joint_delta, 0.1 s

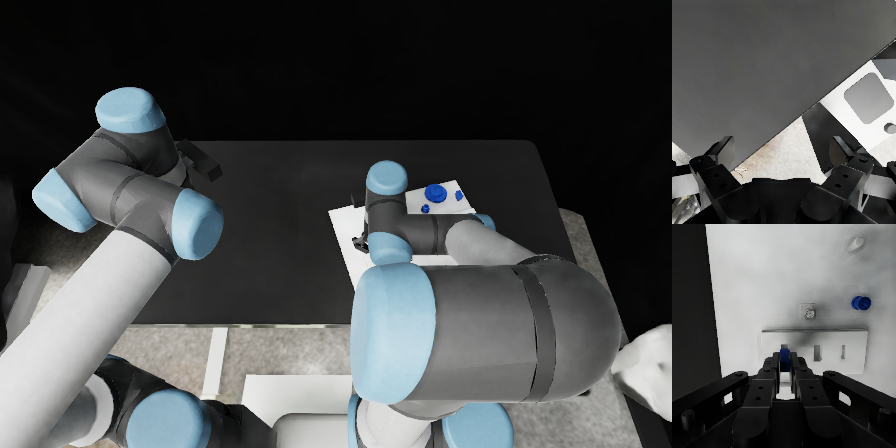R joints -181 -85 132 -137 -90 -16, 408 -121 59, 0 -1 -100, 27 -96 1, 9. L joints -204 -116 117 -89 -90 17, 326 253 288, -4 2 -100, -66 -75 1, 85. Camera -81 -32 942, 54 1 -84, 0 -100 -1

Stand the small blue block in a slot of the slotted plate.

R500503502495500500491
